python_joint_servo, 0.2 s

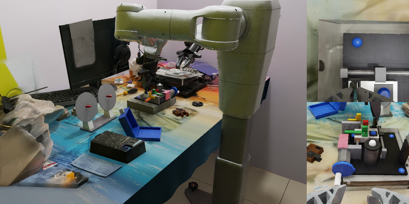R joints -143 25 108 -88 74 -25 60, 385 -236 169, 4 83 -56, 100 -6 -1, 26. L joints -4 -68 17 -95 -163 13 70, 434 8 106, 22 -1 -97, -2 -100 1, 2. Camera -335 999 522, 55 -75 -36, -81 -59 -1
right.servo_j([-2.503, 0.440, 1.890, -1.540, 1.295, -0.439, 1.041])
right.gripper.move(0.026)
left.servo_j([-0.072, -1.190, 0.296, -1.662, -2.844, 0.227, 1.226])
left.gripper.move(0.002)

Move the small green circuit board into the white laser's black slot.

left.servo_j([-0.056, -1.190, 0.285, -1.661, -2.831, 0.225, 1.234])
left.gripper.move(0.000)
